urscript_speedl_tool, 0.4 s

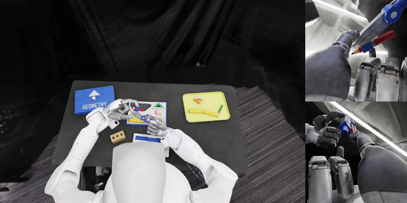R -23 910 322, -52 -84 -12, 76 -40 -52, 28, tips -45 -78 198, -43 -112 198, -22 -77 99, -3 -78 93, 16 -85 82. L -84 801 329, 94 -11 -33, 31 -14 94, 36, tips -50 71 198, -51 117 198, -28 75 100, -8 77 94, 9 86 86. Camera 1154, 0 90 43, 100 0 0

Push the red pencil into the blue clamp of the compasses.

speedl(in_tool([0.000, 0.001, 0.014, 0.01, -0.02, 0.01]), a=5) # right
rq_move(189) # right
set_thumb([0.000, 0.000, 0.000]) # right
set_index([0.000, 0.000, 0.000]) # right
set_middle([0.000, 0.000, 0.000]) # right
set_ring([0.000, 0.000, 0.000]) # right
set_little([0.000, 0.000, 0.000]) # right
speedl(in_tool([0.000, 0.000, 0.000, 0.00, 0.00, 0.00]), a=5) # left
rq_move(175) # left
set_thumb([0.000, 0.000, 0.000]) # left
set_index([0.000, 0.000, 0.000]) # left
set_middle([0.000, 0.000, 0.000]) # left
set_ring([0.000, 0.000, 0.000]) # left
set_little([0.000, 0.000, 0.000]) # left
